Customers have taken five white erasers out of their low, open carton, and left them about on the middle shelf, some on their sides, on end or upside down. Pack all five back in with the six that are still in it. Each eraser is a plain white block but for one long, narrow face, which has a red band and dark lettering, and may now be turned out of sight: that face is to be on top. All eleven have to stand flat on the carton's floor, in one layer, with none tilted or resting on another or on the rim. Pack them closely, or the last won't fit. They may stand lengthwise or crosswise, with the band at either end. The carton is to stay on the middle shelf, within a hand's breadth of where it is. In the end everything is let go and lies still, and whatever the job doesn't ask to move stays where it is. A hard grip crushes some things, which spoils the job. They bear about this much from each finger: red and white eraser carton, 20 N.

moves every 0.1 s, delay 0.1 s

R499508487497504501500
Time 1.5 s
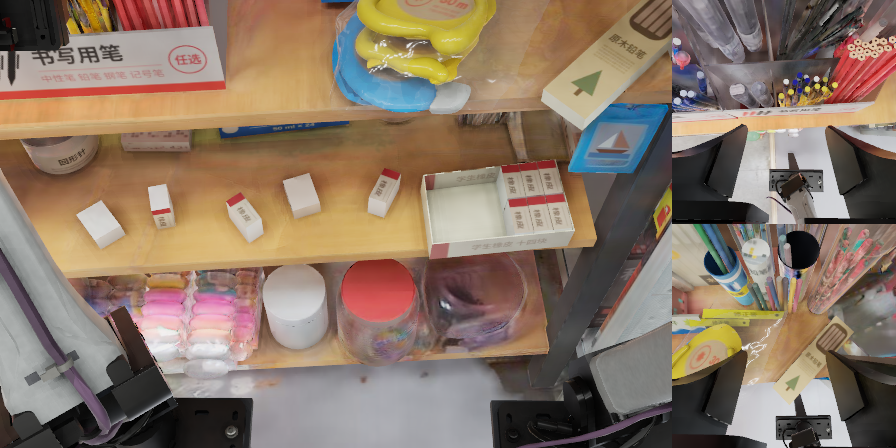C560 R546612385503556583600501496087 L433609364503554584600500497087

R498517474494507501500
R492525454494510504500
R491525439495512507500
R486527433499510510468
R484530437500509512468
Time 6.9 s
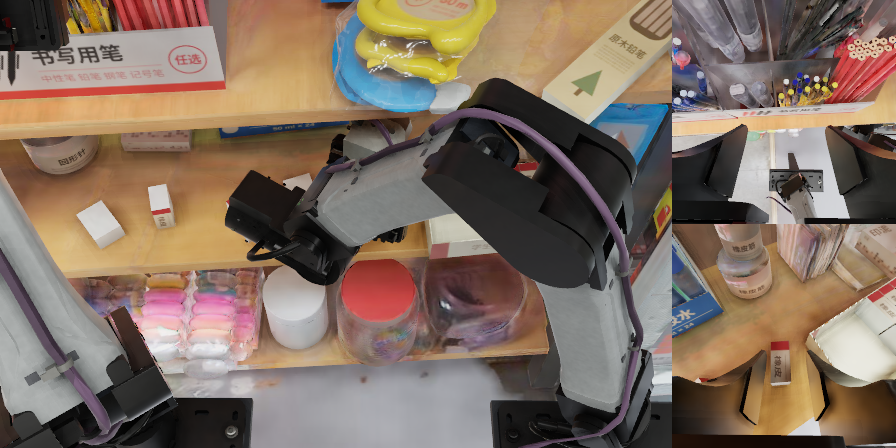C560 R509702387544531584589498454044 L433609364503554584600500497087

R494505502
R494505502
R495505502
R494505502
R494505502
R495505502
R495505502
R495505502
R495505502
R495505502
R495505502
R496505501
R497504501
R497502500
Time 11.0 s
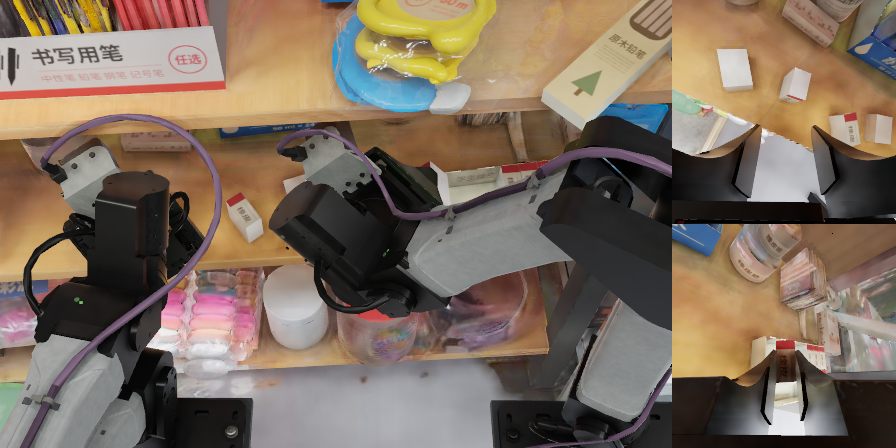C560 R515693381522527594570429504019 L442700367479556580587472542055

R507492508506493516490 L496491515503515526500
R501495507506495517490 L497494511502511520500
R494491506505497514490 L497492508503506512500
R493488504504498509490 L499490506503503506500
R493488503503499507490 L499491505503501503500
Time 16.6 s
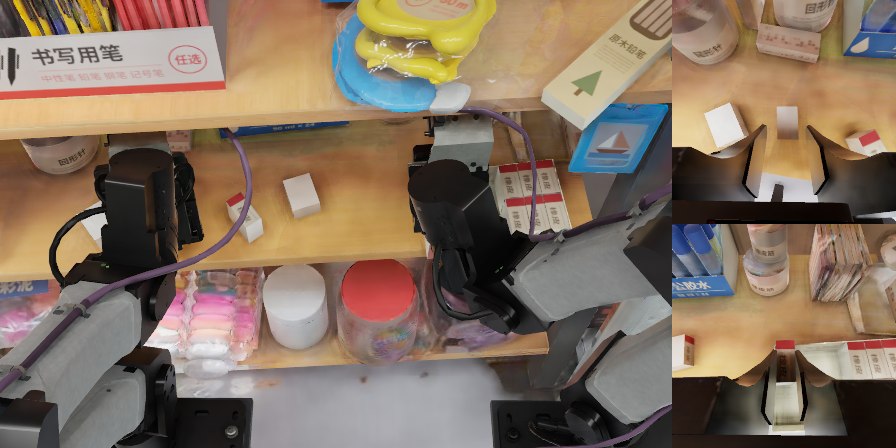C560 R521698386494532595600500506019 L441703379483550585598502518043

R500511494497499499490 L501495503
R500511494497499499490 L501495503
R501511494497499499490 L501495503
R501511494497499499490 L501495503
R501511494497499499490 L501495503
R501511494497499499490 L501495503
R501511494497499499490 L501496503
R501511495497499499490 L501496503
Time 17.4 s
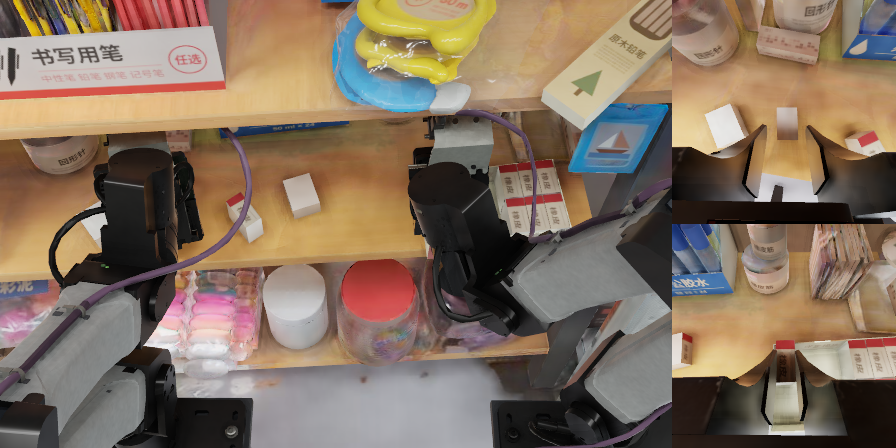C560 R521699385494532595600500506019 L441702379483549586598502518043

R502511495 L501497502
R502509495 L501498502
R502507496 L501498502
R502507496 L501498501
R502507496 L501498501
R502507496
R502506496
R502506496
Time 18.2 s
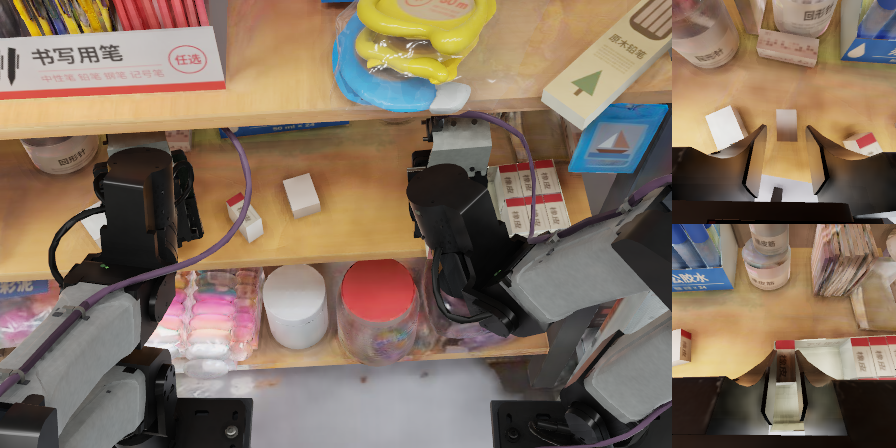C560 R520700385494533594600499507019 L441702380483548586598502518043

R502505497
R502504498
R502504498
R502504498
R502504498
R502504498
R502504498
R501502499
hold
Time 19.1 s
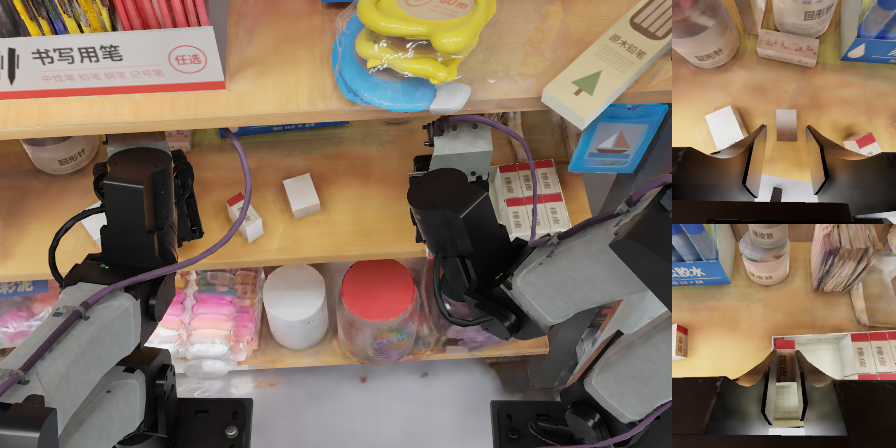C560 R521702384494534594600499507019 L441702380483548586598501518043

hold
hold
R500500500500500500514 L500500501500500500468
R500500500500500500506 L500500500500500500468
L500500500500500500481
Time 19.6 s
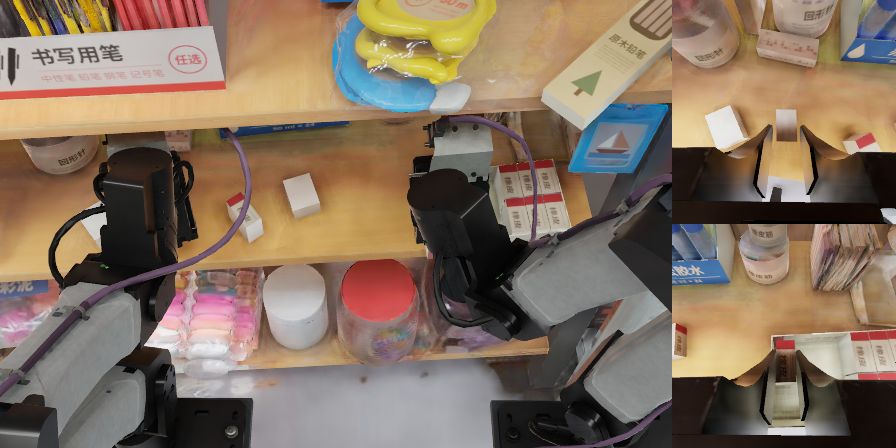C560 R521702384494534594600499507024 L441702380483548586598501518025

L500500500500500500492
R500495498499501499504 L500491498500499500492
R501489497499502499505 L501482496501498499492
R509491483498503496500 L503491492502491485490
R516493471498503493500 L504509486502484472490
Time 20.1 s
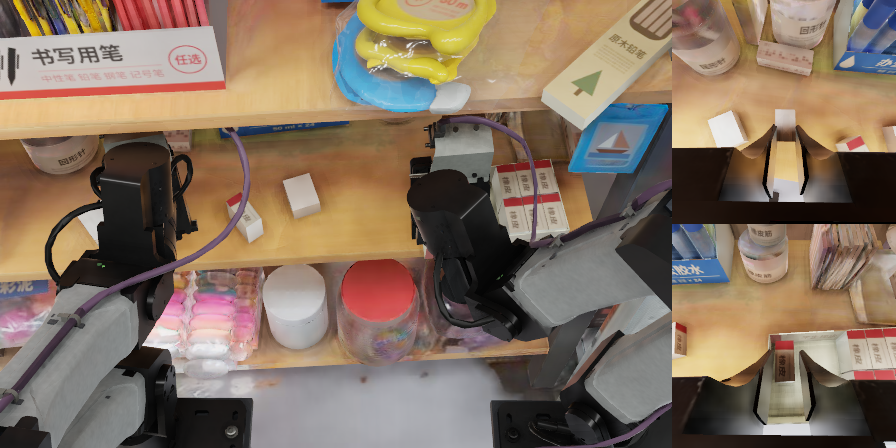C560 R521701383494535593600499507028 L442696381484544589598497519019

R511496465498489484500 L508519485501480460490
R508504462498476474500 L514517487503479452490
R503504469502461462518 L525504493506483446490
R495500475506449455518 L535490498509486441490
R486481481516442455511 L554473500509497437490
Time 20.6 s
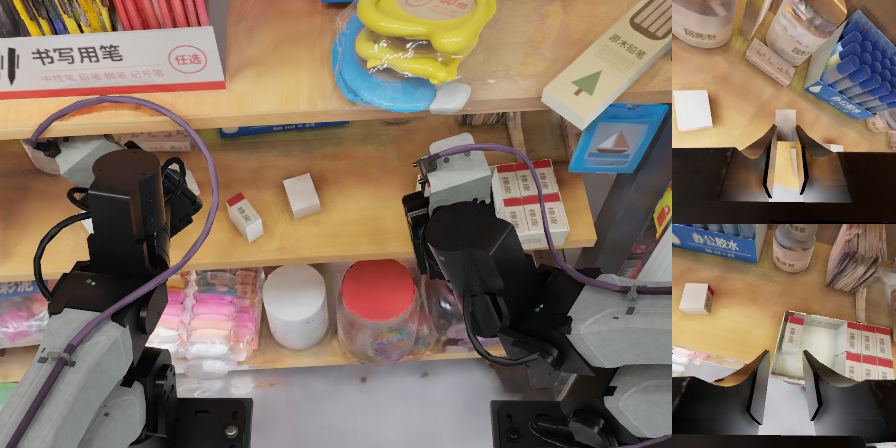C560 R519696371475535590593484532041 L446691381486538592578447534019

R479465485524439458500 L571460501509507434490
R479459485531441462500 L583463496501516438490
R479455484536443465500 L589466491495521443490
R481454483538449470500 L584472488491523452490
R482454483539454475500 L578476485488522459490
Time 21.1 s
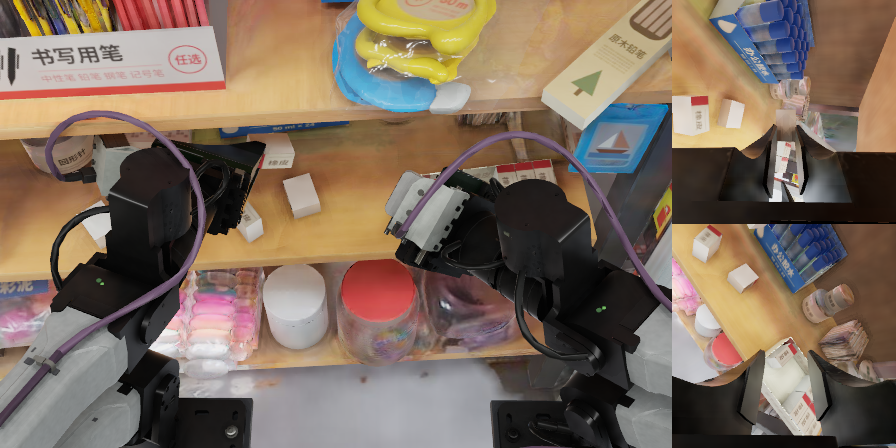C560 R514684368436531571543438565047 L474679379524532592526407526019

R482462486535461480500 L563477486489518467490
R484469489530468484500 L554476487490515472490
R483472493525475489500 L538480490493511480490
R483471498522481494500 L529485492495509485490
R489481498514488496500 L513497495496504493490
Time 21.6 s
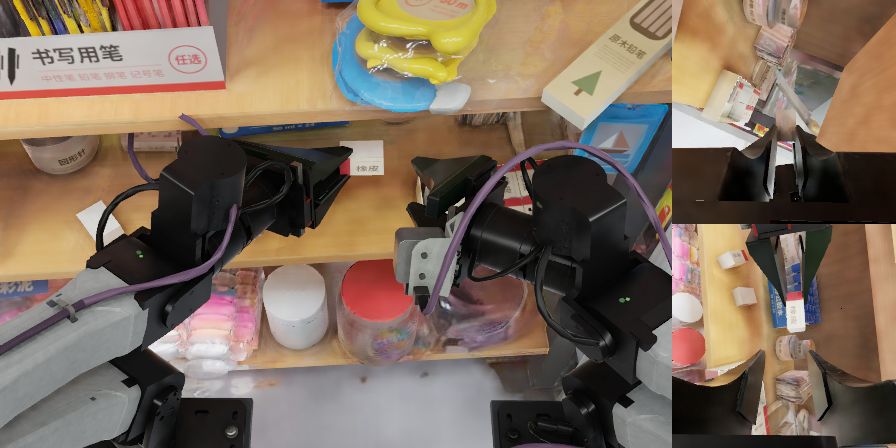C560 R509675365418526551503413550047 L495675373552533579501408538019

R495488499508494498500 L502507497497501499490
R498486500507497500500 L499507498
R499486501506498501500 L499507498
R499486501505499501500 L499507498
R499486500505499501500 L499507498
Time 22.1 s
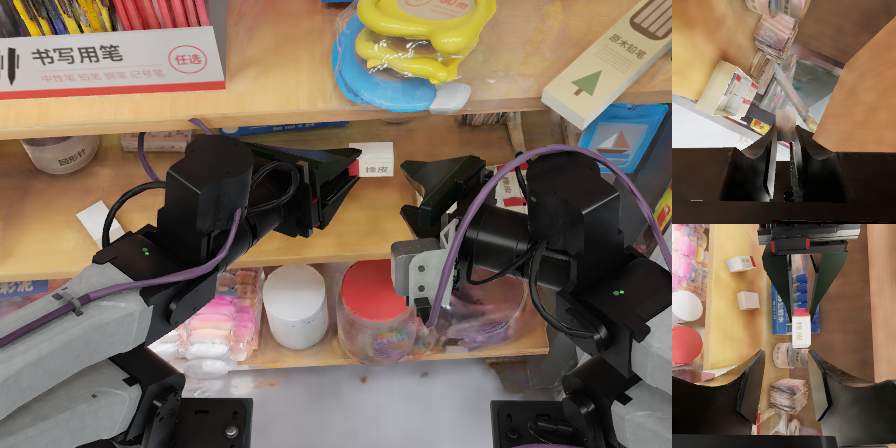C560 R508676364416527547497412547047 L496675373554533577498409541018

R499486501505499501500 L499507498
R500486501505499501500 L499507498
R500486502505499501500 L499507498
R499486501505499501500 L499507498
R499486501505499501500 L499505499
R499486501505499501500 L500502500
R500486501505499501500
R500486501505499501500
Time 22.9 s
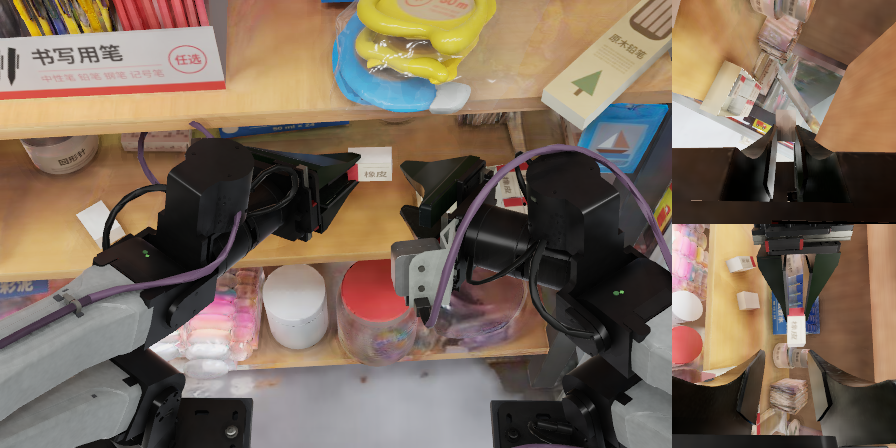C560 R508676364416527547497412547047 L496676372554534577499409541018

R499486501505499501500
R492477507509500504500
R485468513512501506500
R481470516511502506500
R482473517509503506500
R486474517508503506500
R488475516507503506500
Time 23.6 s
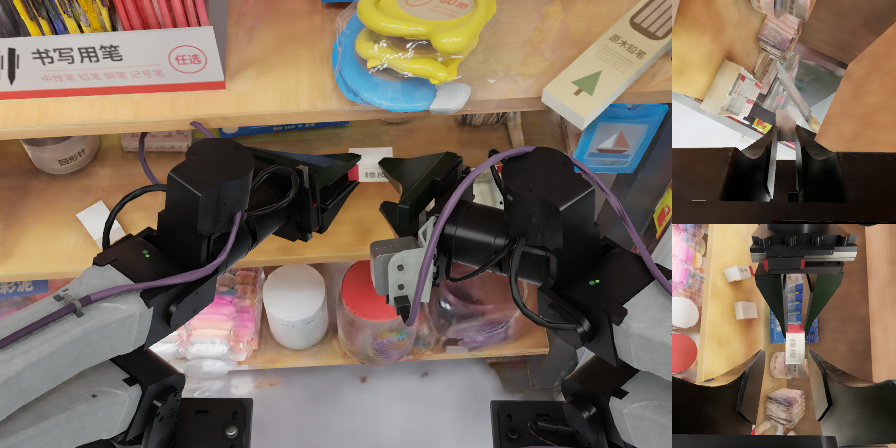C560 R502676366415526545496411545047 L496676372554535577499409542018

R493481511506502504500
R498488506504501502500
R500486505504501502500
R501487504504501502500
R500487504504501502500
